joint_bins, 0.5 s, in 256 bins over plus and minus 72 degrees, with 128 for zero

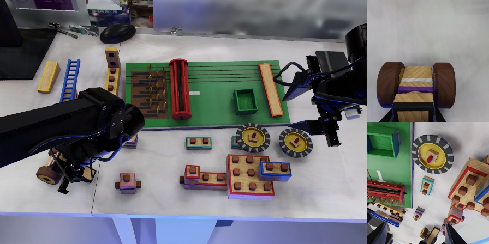R joints 2 103 102 -71 -26 78, 392 -207 193, 23 45 -86, -91 -23 -36, 51. L joints -29 107 75 -72 -38 -116, 303 256 66, 10 63 -77, 99 -15 0, 31. Camera -10 8 700, 57 0 -82, 7 -100 5

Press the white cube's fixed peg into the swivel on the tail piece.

135 120 105 122 138 151 151 128 128 128 128 128 128 0
